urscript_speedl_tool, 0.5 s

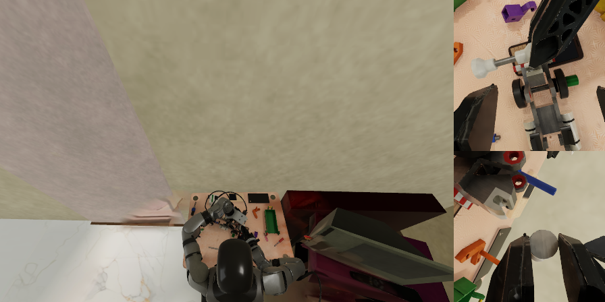R 117 1039 309, -31 40 86, -48 -85 22, 19. L 82 1001 324, 43 87 -25, -59 7 -81, 69. Camera 1145, 2 77 64, 100 -2 0

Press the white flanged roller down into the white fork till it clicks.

speedl(in_tool([0.036, -0.014, 0.005, -0.03, 0.00, 0.00]), a=5) # right
rq_move(255) # right
speedl(in_tool([0.000, -0.001, -0.002, 0.00, 0.01, 0.00]), a=5) # left
rq_move(33) # left
